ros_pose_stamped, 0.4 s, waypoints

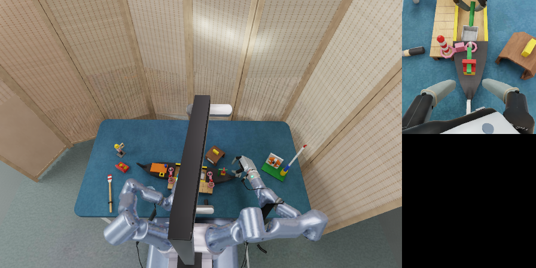R 378 -223 178, 4 66 -75, 100 -8 -3, 35, tips 3 71 132, 5 128 139, -7 87 84, -25 86 81, -44 91 80. L 405 20 59, 18 -5 -98, 91 -37 19, 14, tips -1 75 134, 1 114 141, 11 83 87, 29 83 82, 48 89 80. Camera -164 -31 1333, 55 0 -83, 2 -100 2
right_pose: {position: {x: 0.3779, y: -0.2226, z: 0.1783}, orientation: {x: -0.693, y: -0.630, z: -0.250, w: 0.245}}
right_gripper: {position: 0.0347}
right_thumb: {thumb_x: 0.0030, thumb_y: 0.0706, thumb_z: 0.1319}
right_index: {index_x: 0.0051, index_y: 0.1280, index_z: 0.1391}
right_middle: {middle_x: -0.0069, middle_y: 0.0868, middle_z: 0.0837}
right_ring: {ring_x: -0.0251, ring_y: 0.0863, ring_z: 0.0808}
right_little: {little_x: -0.0443, little_y: 0.0908, little_z: 0.0802}
left_pose: {position: {x: 0.4053, y: 0.0199, z: 0.0589}, orientation: {x: 0.824, y: 0.558, z: 0.061, w: 0.074}}
left_gripper: {position: 0.0135}
left_thumb: {thumb_x: -0.0006, thumb_y: 0.0746, thumb_z: 0.1339}
left_index: {index_x: 0.0011, index_y: 0.1137, index_z: 0.1411}
left_middle: {middle_x: 0.0111, middle_y: 0.0828, middle_z: 0.0869}
left_ring: {ring_x: 0.0290, ring_y: 0.0835, ring_z: 0.0823}
left_little: {little_x: 0.0478, little_y: 0.0895, little_z: 0.0800}

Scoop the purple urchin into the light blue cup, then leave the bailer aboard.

right_pose: {position: {x: 0.3783, y: -0.2222, z: 0.1790}, orientation: {x: -0.691, y: -0.631, z: -0.252, w: 0.247}}
right_gripper: {position: 0.0389}
right_thumb: {thumb_x: 0.0029, thumb_y: 0.0722, thumb_z: 0.1316}
right_index: {index_x: 0.0051, index_y: 0.1263, index_z: 0.1387}
left_pose: {position: {x: 0.4050, y: 0.0204, z: 0.0572}, orientation: {x: 0.825, y: 0.557, z: 0.061, w: 0.072}}
left_gripper: {position: 0.0294}
left_thumb: {thumb_x: -0.0006, thumb_y: 0.0706, thumb_z: 0.1352}
left_index: {index_x: 0.0011, index_y: 0.1172, index_z: 0.1424}
